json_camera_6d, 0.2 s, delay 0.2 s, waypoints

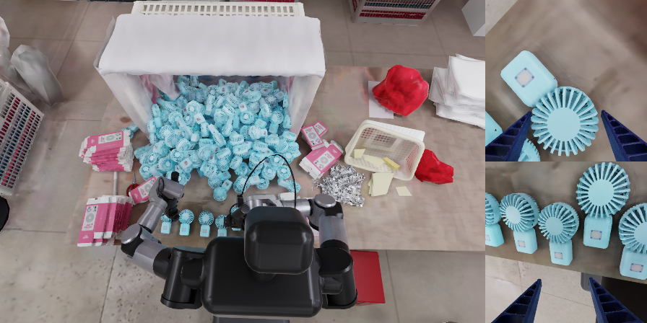R -50 306 1191, -35 36 86, 94 16 32, 56. L -391 279 1313, -29 62 73, -70 -66 27, 83. Camera 1348, 1 -41 -91
{"right": {"position": [-0.050, 0.306, 1.191], "rotation": [0.025, -0.920, 0.392, 0.936, 0.160, 0.315], "gripper": 0.056}, "left": {"position": [-0.391, 0.279, 1.313], "rotation": [-0.647, 0.432, -0.628, -0.703, -0.657, 0.272], "gripper": 0.083}}

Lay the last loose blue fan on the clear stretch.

{"right": {"position": [-0.050, 0.306, 1.191], "rotation": [0.025, -0.919, 0.395, 0.932, 0.164, 0.323], "gripper": 0.057}, "left": {"position": [-0.383, 0.255, 1.282], "rotation": [-0.645, 0.429, -0.633, -0.703, -0.657, 0.272], "gripper": 0.084}}
